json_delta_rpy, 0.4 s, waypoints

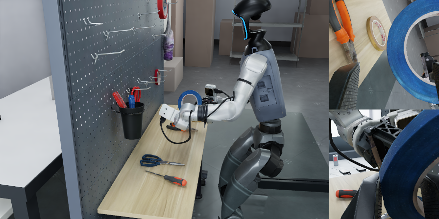R 215 3 182, 39 90 20, 92 -40 -1, 24. L 280 76 162, 22 -95 -22, -36 -29 89, 46. Camera 45 1294 664, 23 -90 -36, -97 -24 0

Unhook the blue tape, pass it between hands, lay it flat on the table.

{"right": {"position": {"x": -0.1, "y": 0.1, "z": 0.1}, "grip": 0.00}, "left": {"position": {"x": -3.2, "y": -73.8, "z": -19.0}, "rotation": {"roll": -0.1, "pitch": 0.0, "yaw": 0.0}, "grip": 0.55}}
